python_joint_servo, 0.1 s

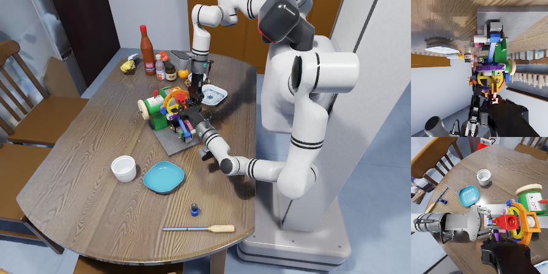R joints 63 91 -116 -97 -110 -93 -149, 324 -52 183, 11 22 -97, 63 -77 -10, 13. L joints 3 -116 125 75 -157 -39 -34, 356 -20 211, 63 -77 8, 77 64 1, 22. Camera 158 725 807, 11 -70 -71, -99 -15 -1
right.servo_j([1.091, 1.583, -2.029, -1.685, -1.924, -1.622, -2.596])
right.gripper.move(0.013)
left.servo_j([0.058, -2.028, 2.179, 1.317, -2.748, -0.677, -0.592])
left.gripper.move(0.022)

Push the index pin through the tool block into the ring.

right.servo_j([1.097, 1.586, -2.028, -1.677, -1.925, -1.620, -2.597])
right.gripper.move(0.000)
left.gripper.move(0.000)
